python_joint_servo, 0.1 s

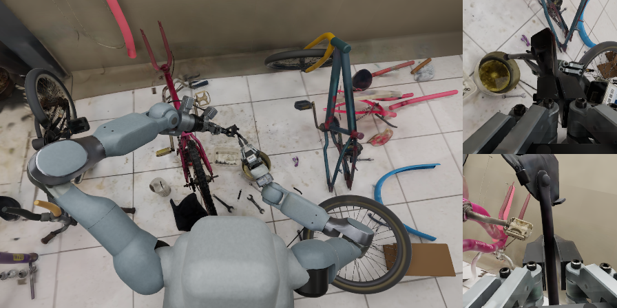R joints -43 44 -35 104 13 19 34, 513 -32 456, 84 50 21, 42 -85 32, 10. L joints -67 -53 118 -98 -136 26 26, 498 14 530, 11 -75 -65, -56 -59 58, 3. Camera 63 -2 1463, 34 0 -94, 2 -100 0
right.servo_j([-0.753, 0.774, -0.609, 1.814, 0.224, 0.337, 0.599])
right.gripper.move(0.010)
left.servo_j([-1.162, -0.917, 2.064, -1.713, -2.377, 0.454, 0.457])
left.gripper.move(0.003)

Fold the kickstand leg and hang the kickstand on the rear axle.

right.servo_j([-0.786, 0.767, -0.596, 1.933, 0.355, 0.221, 0.630])
right.gripper.move(0.000)
left.servo_j([-1.161, -0.917, 2.063, -1.714, -2.378, 0.453, 0.459])
left.gripper.move(0.000)
